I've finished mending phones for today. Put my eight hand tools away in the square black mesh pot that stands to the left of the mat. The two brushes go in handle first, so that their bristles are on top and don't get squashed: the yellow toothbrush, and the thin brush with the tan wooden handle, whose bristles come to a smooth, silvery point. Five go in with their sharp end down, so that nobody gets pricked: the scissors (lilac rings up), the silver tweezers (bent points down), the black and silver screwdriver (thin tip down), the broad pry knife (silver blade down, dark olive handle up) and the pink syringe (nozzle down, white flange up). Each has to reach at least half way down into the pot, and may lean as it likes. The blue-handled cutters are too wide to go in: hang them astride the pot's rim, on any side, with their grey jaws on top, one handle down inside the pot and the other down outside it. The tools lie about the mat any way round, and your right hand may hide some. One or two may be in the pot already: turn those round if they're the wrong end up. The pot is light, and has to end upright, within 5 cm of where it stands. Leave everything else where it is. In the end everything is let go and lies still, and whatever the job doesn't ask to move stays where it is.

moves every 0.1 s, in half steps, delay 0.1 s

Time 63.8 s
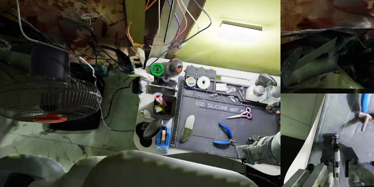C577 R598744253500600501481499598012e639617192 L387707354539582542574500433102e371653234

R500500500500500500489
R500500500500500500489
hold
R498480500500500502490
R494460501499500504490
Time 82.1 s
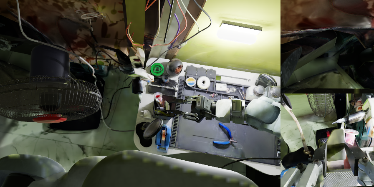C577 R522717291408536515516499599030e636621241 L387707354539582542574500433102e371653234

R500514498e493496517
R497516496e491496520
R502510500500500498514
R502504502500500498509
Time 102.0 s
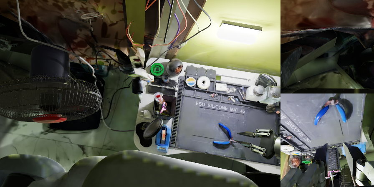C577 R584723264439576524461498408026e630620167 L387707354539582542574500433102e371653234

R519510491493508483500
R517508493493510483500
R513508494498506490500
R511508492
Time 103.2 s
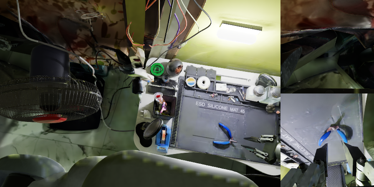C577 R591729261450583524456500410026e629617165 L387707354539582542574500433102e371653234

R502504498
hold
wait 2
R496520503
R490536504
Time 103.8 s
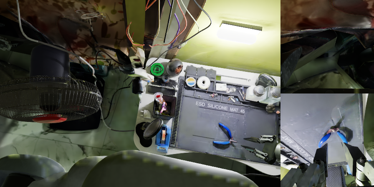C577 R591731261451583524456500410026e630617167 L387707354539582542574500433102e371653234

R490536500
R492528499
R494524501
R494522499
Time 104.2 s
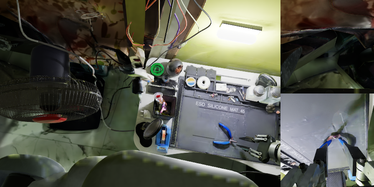C577 R590737261451584524456500410026e633617172 L387707354539582542574500433102e371653234

R496518499
R496510501
R496508503
R496510503
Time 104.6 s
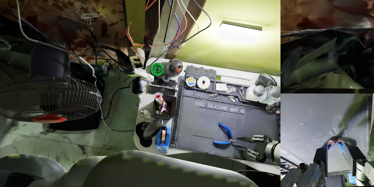C577 R589740261451584524456500410026e634617175 L387707354539582542574500433102e371653234

R496512501
R498510500
R498506500
R500506500
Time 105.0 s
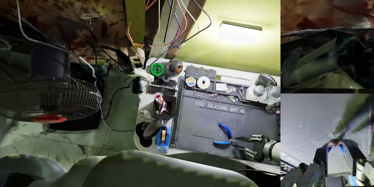C577 R588742262451584524456500410026e635617177 L387707354539582542574500433102e371653234

R500504500498500500474
R500502500498500500474
R500500500500500500483
hold
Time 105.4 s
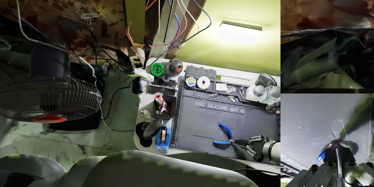C577 R588742261451584524456499410005e635617178 L387707354539582542574500433102e371653234

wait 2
R499482508500504500496
R501462516498508500496
R493444530497520505496
R488436538495532507496
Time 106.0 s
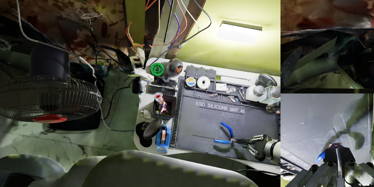C577 R588738263452584525451497413005e634617175 L387707354539582542574500433102e371653234

R480438538492536512496
R474440539492536512496
R472444541492536512496
R468446540492534513496
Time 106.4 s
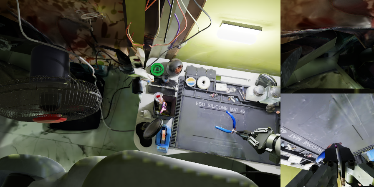C577 R585727270453582532430487429005e631618169 L387707354539582542574500433102e371653234

R466450540490534514496
R466452538489534516496
R462456537489532516496
R462460537489530516496
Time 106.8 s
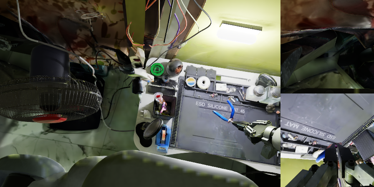C577 R579717278453580537416473452005e631621169 L387707354539582542574500433102e371653234

R457462534487528518496
R459464533485528521496e518488536
R459468531483528521496e519484541
R460472529483526519496
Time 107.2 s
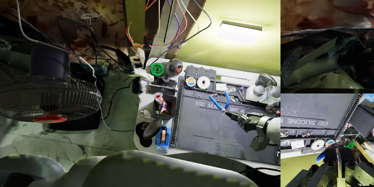C577 R571710285450577540413456476005e633621174 L387707354539582542574500433102e371653234

R460472527483524519496
R458472529483524519496
R459474531481524521496
R458474529481524521496
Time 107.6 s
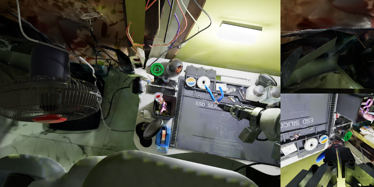C577 R563705290446575539419442500005e637619182 L387707354539582542574500433102e371653234

R462478529479524522496
R462480527479522522496
R464482526477520520496
R464482524477520520496
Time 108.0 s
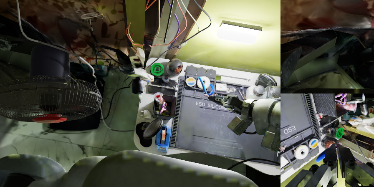C577 R554701295441571537432431524005e639617192 L387707354539582542574500433102e371653234

R464482524477520520496
R463484520475520520496
R465486520473518521496
R465488520473518519496
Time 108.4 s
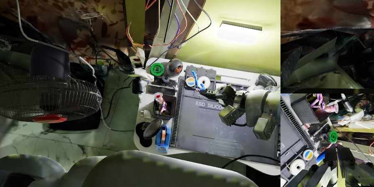C577 R546697299435568533449428547005e641615202 L387707354539582542574500433102e371653234

R466490518473518519496
R464490514471516519496
R469496511468516517496
R473496509470516515496
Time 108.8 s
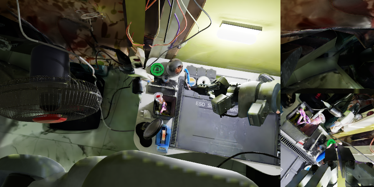C577 R539695302429565528467434567005e641613212 L387707354539582542574500433102e371653234

R477498506468516515496
R478498504468514515496
R480500503468514513496
R480502501466514514496
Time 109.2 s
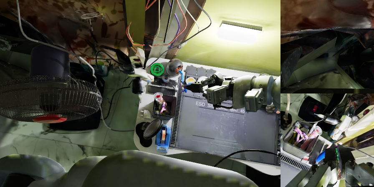C577 R534694302424562522482449584005e641612220 L387707354539582542574500433102e371653234

R488502500479508508496
R492502499483506505496
R486500498479508508496
R486502498479508508496
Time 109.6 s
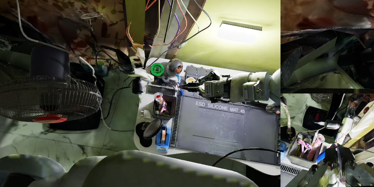C577 R531694302422560516492464593005e640611224 L387707354539582542574500433102e371653234

R489504496481506505496
R489504494485504505496
R489502494485504505496
R491502493488504502496
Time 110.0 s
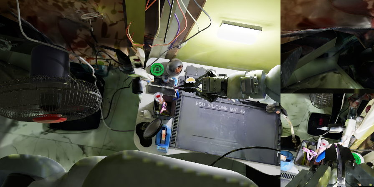C577 R528695301420558512497476597005e639611228 L387707354539582542574500433102e371653234

R496502499
hold
R496498499
hold
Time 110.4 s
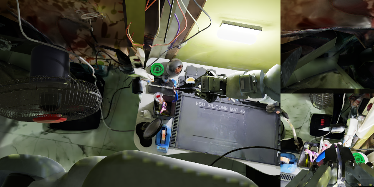C577 R528695300420559511499480598005e639611229 L387707354539582542574500433102e371653234

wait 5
R500514500
R500530500
R500548498
R500554500
R500554498
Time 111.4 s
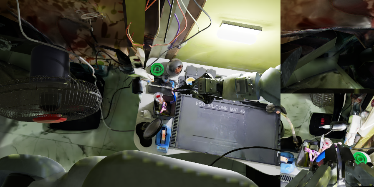C577 R527701300419558511499480598005e638613232 L387707354539582542574500433102e371653234

R502550500
R502536500
R502530500
R502526500
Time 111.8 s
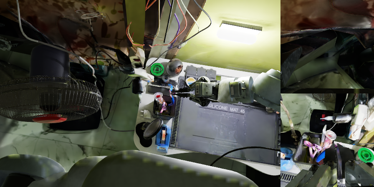C577 R527709300419558511499480598005e637616236 L387707354539582542574500433102e371653234

R502526500
R502522502
R502514500
R504512499
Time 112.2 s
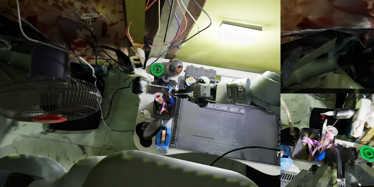C577 R526713300419558511499480598005e637617238 L387707354539582542574500433102e371653234

R502512500e494492515
R502516500e493492517
R502514502
R502510502
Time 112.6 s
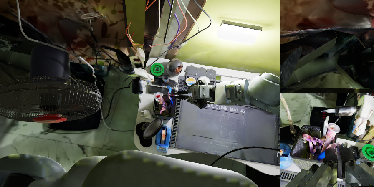C577 R526716300419558511499480598005e636616240 L387707354539582542574500433102e371653234

R502506500500498500521
R502504500500498500521
R504504499500500500517
R502504500500500500505
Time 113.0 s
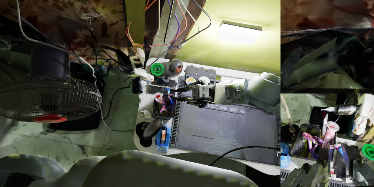C577 R526716300419558511498480598022e636616241 L387707354539582542574500433102e371653234

hold
hold
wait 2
R508490499
R516480497
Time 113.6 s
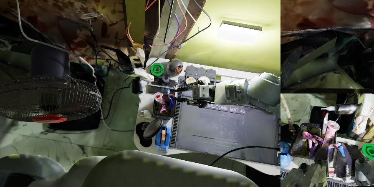C577 R527717300419558510498480598024e636616240 L387707354539582542574500433102e371653234

R526464498
R532454497
R536442498
R538434498
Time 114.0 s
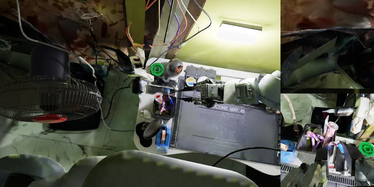C577 R532710299419558510498480598024e638614233 L387707354539582542574500433102e371653234

R526432500
R513434504
R502458502
R500484502
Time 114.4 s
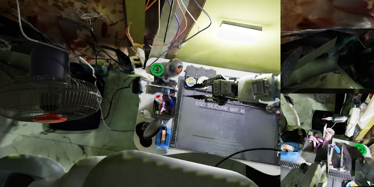C577 R537698299419558510498480598024e640611225 L387707354539582542574500433102e371653234

hold
hold
hold
hold
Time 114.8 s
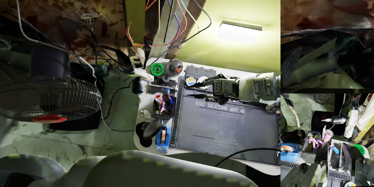C577 R537697299419558510498480598024e640610224 L387707354539582542574500433102e371653234

hold
hold
hold
hold
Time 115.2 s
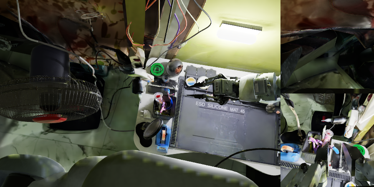C577 R537697299419558510498480598024e640610224 L387707354539582542574500433102e371653234

hold
hold
hold
hold
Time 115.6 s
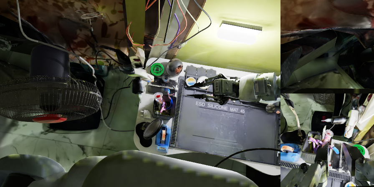C577 R537697299419558510498480598024e640610224 L387707354539582542574500433102e371653234

done
